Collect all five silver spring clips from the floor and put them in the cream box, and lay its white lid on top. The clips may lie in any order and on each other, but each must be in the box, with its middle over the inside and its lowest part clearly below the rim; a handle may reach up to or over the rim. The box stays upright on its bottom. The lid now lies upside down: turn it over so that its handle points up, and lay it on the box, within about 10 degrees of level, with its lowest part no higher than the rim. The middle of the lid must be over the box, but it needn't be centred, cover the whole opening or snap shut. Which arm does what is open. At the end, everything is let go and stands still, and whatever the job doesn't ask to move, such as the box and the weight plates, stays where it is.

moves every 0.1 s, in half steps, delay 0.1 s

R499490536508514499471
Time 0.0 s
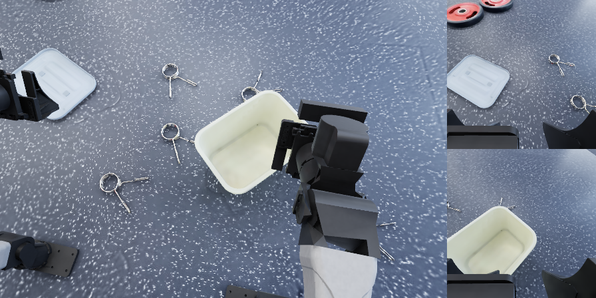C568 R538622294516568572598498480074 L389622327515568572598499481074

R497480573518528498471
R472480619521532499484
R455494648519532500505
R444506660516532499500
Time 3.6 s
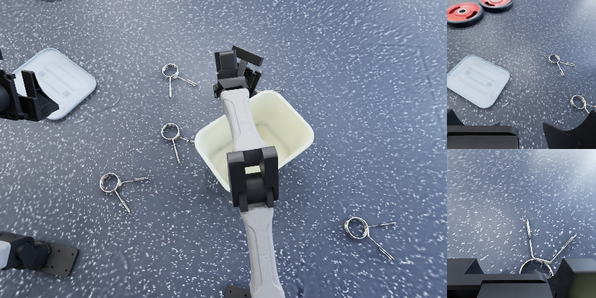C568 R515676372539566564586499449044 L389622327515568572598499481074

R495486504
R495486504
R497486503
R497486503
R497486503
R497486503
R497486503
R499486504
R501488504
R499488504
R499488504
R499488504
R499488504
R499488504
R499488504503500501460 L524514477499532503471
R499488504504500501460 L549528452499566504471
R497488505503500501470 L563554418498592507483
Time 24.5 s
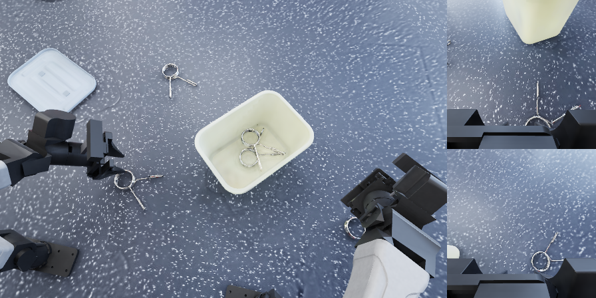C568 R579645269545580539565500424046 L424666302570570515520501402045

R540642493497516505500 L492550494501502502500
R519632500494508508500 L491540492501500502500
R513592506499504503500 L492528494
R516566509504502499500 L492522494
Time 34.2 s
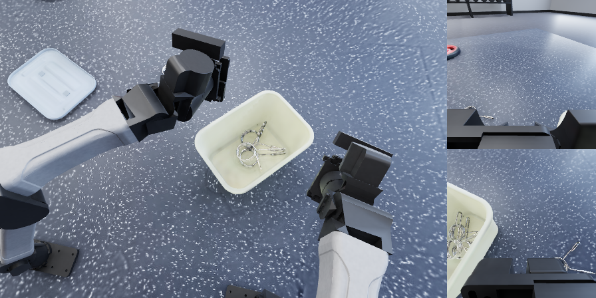C568 R554642280527582550588500452000 L493621345534536587593499464045

hold
R523512499504510499540 L489508518496506499500
R544526498508522497540 L479516537494512500500
R561546486506530498538 L443532576491508503500
R571568472503536501517 L412536603491504505500
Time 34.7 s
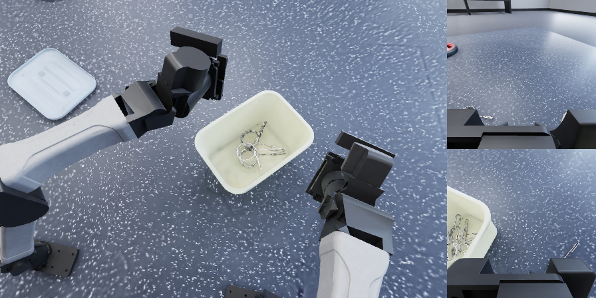C568 R556643280529581551586501450037 L490624348535539585593498463045

R573576465499538503500 L396536617491502505500
R574574469500538500500 L394538618494504506500
R571570472504538499500 L403542613496508506500
R570572470504538499500 L412556610496510506500
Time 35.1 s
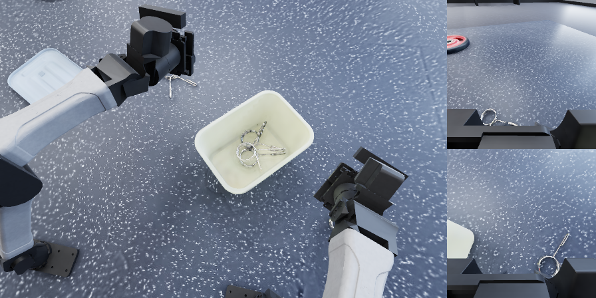C568 R566654275535583543577501436046 L470628369529543585595497469045

R560578471502532499500 L413578605494510508500
R549582475500526500500 L408590604492510509500
R529576480499518503500 L421604592489506510500
R518568484499514503500 L437608582486502509500
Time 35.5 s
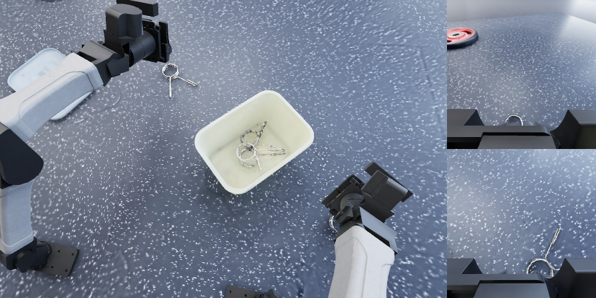C568 R573666271538585537568501426046 L450641387526549583596498471045

R510554486498510501500 L475608557487504506500
R506546485498508501500 L503612528485508507500
R505532484498508501500 L520602502484510508500
R506522485500508500500 L524586496485510507500
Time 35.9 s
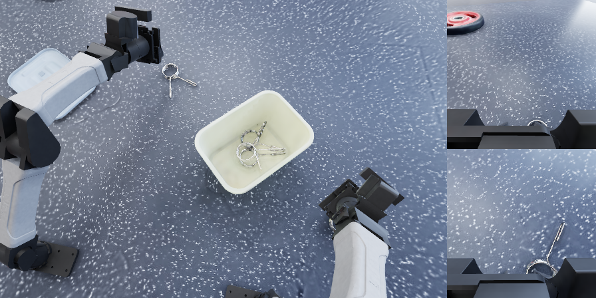C568 R573673270537586534566501425046 L441659398522555581597498475045

R506514487500508500500 L519562494489510506500
R506514485500508500500 L517548494491508505500
R505516484500508500500 L515540493493508504500
R503514484500508500500 L515540495493508504500
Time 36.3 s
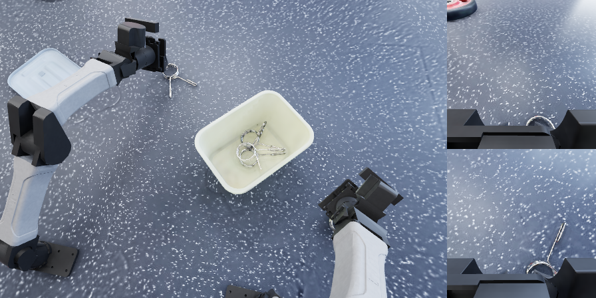C568 R574674270537586534566501425046 L442669398522559578596498474045

R502512487498506501500 L513534494494506506500
R502506493 L513526494496506506500
R504502499 L512516492496506506500
L512508492495506504500
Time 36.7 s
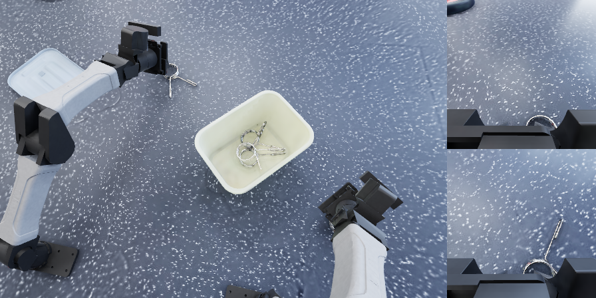C568 R574675269538586533564501423046 L443673398522560577596498473045

L510508492496506506500
L512510492496506506500
L509516489496506506500
L508520487495506504500
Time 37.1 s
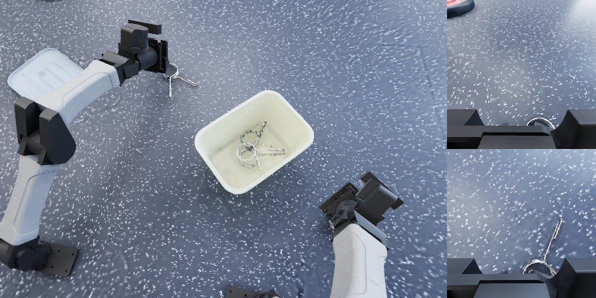C568 R574675269538586533564501423046 L443671399523559577596499473045

L505516490495504504500
L500512494
L497508499
hold
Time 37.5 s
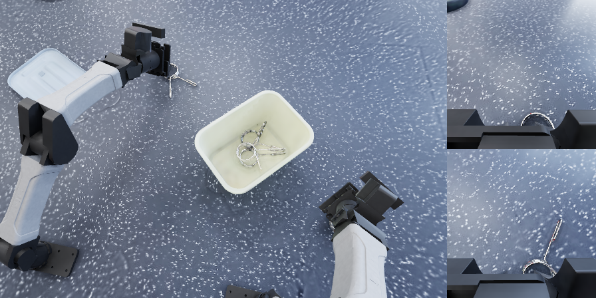C568 R574675269538586533564501423046 L444674397523562575595500470045

L499492504
L500488506
L500486506
L500488506
L500488506
L500488506
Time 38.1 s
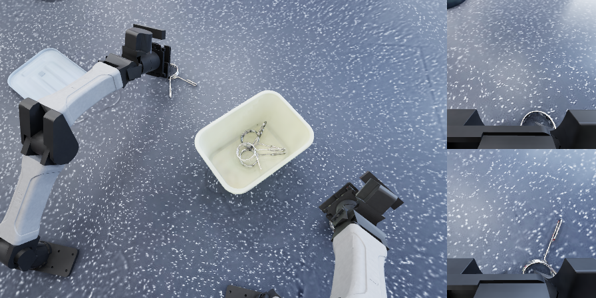C568 R574675269538586533564501423046 L444675397523563574595500470045

L499490504
L499492504
L499494503
L499494503
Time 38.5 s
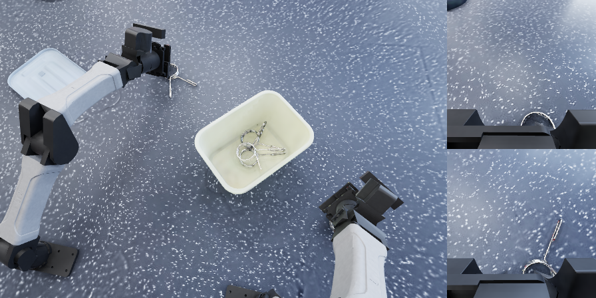C568 R574675269538586533564501423046 L444675397523562575595500470045

L501494502
L501494502
L501494502
R499502496500500500460 L501494502
R497504492500500500460 L501494502
R498502494500500500469 L501496502
R501498497502500499491 L503496501
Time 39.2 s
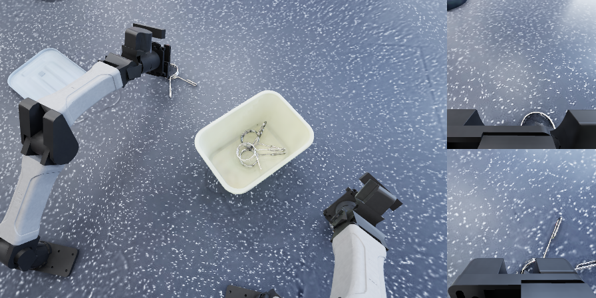C568 R574676268538587532564501423008 L444675397523562575595500470045

R501496502 L501496502
R501496502
R484492484493496504500
R468490468485494511496
R451446485490482508496
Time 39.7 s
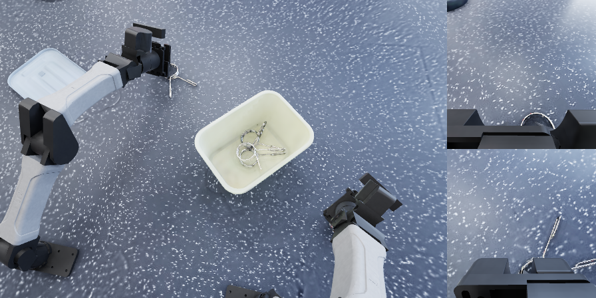C568 R574676268538587532563501423005 L444674397523562575595500470045

R435404501493468504496
R415364530503450497496
R409338562515438489496
R398336572521432489495
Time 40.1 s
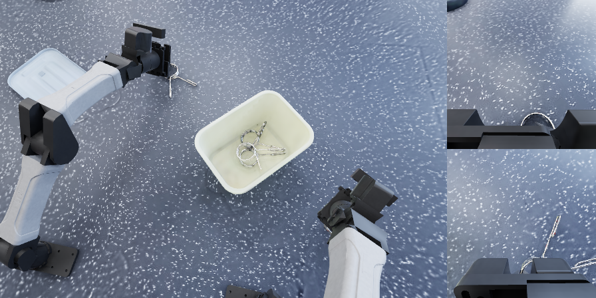C568 R565666267533589533573498431005 L444674397523562575595500470045

R389344567520430491496
R384352562519428494496
R380352563521428493496
R372356570525426494496
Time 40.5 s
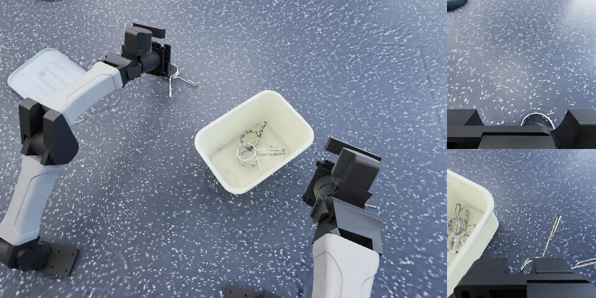C568 R550644280523583551591499459005 L444674397523562575595500470045

R367360574528426495496
R360382587527428497496
R358404598523430499496
R367472606510442499496
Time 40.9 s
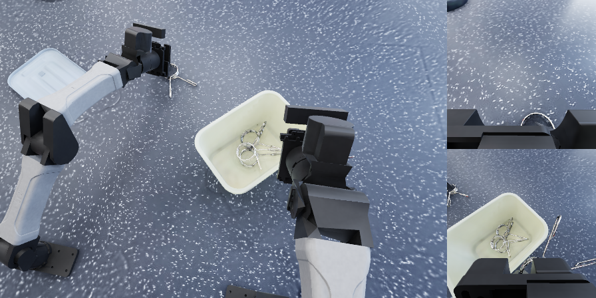C568 R530625293505574567600500493005 L444674397523562575595500470045

R376522607501454497496
R412580584491476499496
R441608570487490498496
R474602549491502499496
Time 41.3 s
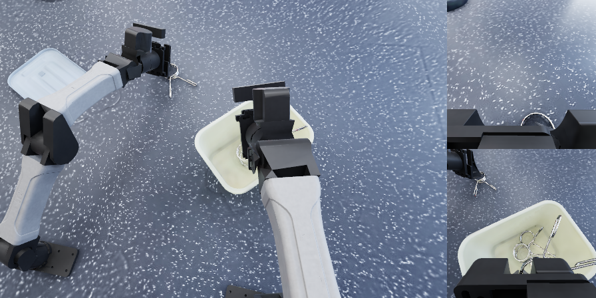C568 R512635306491580559599501515005 L444674397523562575595500470045

R490600533491508499496
R494576525495508497496
R494554525499506498496
R492532526506504500496
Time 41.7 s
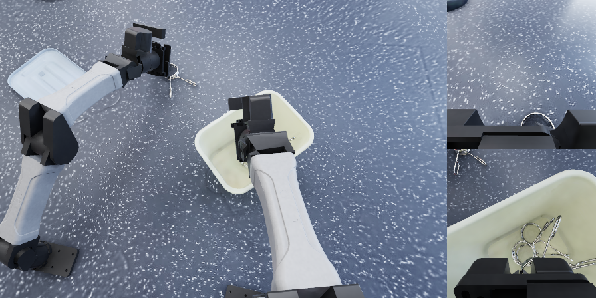C568 R512655307493588548599501512005 L444674397523562575595500470045

R492522522508502499496
R492510520508502499496
R492504520508500499496
R489498518509500501496
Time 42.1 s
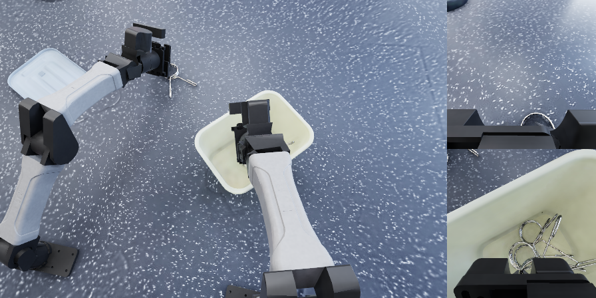C568 R512660307495588546599501511005 L444674397523562575595500470045

R489496518509500501496
R489496518507498502496
R487494517507498502496
R487494517507498502496
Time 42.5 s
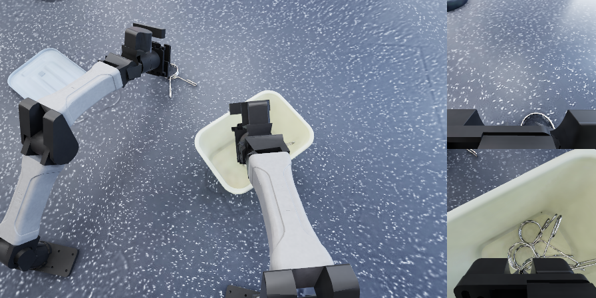C568 R513660307495588547599500510005 L444674397523562575595500470045

R487494517507498502496
R487494517507498502496
R489494516507498502496
R490494514
R495494510
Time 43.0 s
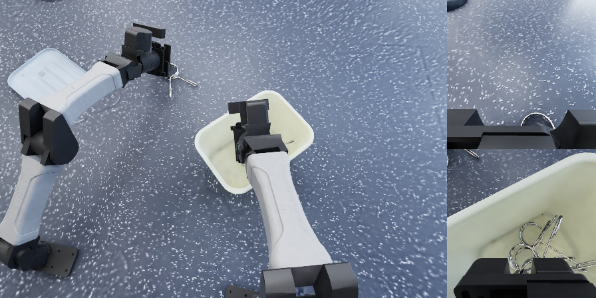C568 R512660308495587548599500511005 L444674397523562575595500470045

R497496505
R499496503
R499496503
R499496503
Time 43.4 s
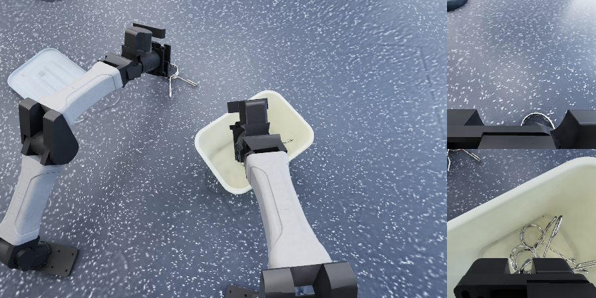C568 R511660309494587549599500511005 L444674397523562575595500470045

R501496502
R501496502
R501496502
R501496502
R501496502
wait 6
R501498478489500499540 L497498499501498497460
R504498454480500498540 L494496500501498497460
R507458445476502498534 L494494500501498497468
R509424432470504498513 L497488503504498499490
